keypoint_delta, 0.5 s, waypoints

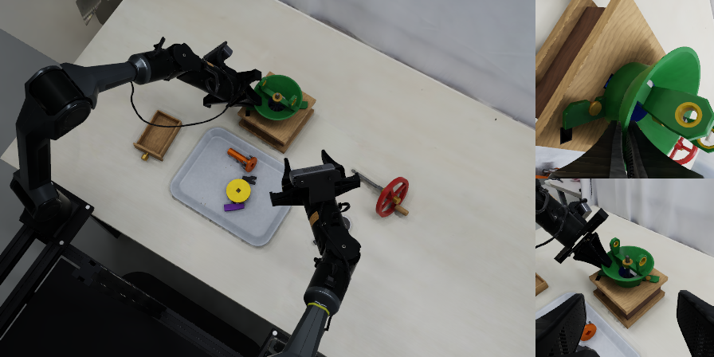R 73 1043 372, -20 41 89, 98 0 22, 65. L -28 1189 569, 70 72 -4, 72 -69 6, 4. Camera 1307, 0 95 31, 100 0 0

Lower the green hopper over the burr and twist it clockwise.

R500500500495500499504500501 L500500500510491500490509500
